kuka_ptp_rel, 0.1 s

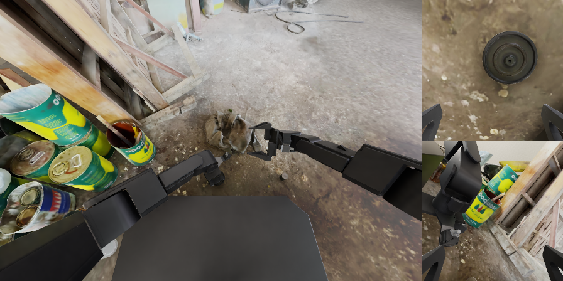R joints -32 39 66 -66 16 10 -67, 497 -132 299, 0 100 0, 71 0 70, 99. L joints 20 -12 -59 71 19 -10 -68, 433 30 114, 6 -5 -100, -87 -50 -3, 99. Torso joints 315. Base. Camera 217 26 785, 50 0 -86, 0 -100 0

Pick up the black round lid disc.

R: GRIP(100.0)
L: PTP_REL {A1 0.42, A2 1.33, A3 -0.65, A4 -1.83, A5 -0.31, A6 -0.40, A7 0.16}
L: GRIP(100.0)
